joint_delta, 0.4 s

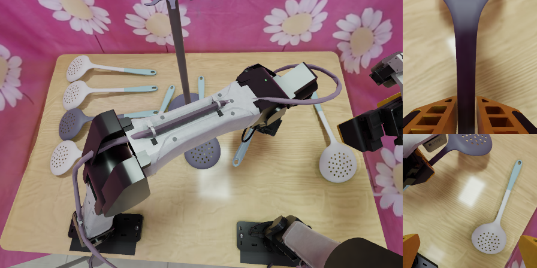R joints -40 83 93 -91 -26 -67, 244 -336 257, 39 25 -89, 51 -86 -2, 94. L joints -57 126 113 -59 -9 -30, 300 -173 100, 30 -17 -94, -42 -91 3, 15. Camera 64 -47 614, 34 5 -94, 6 -100 -3

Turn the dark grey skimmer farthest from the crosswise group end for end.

L483574561452411248495
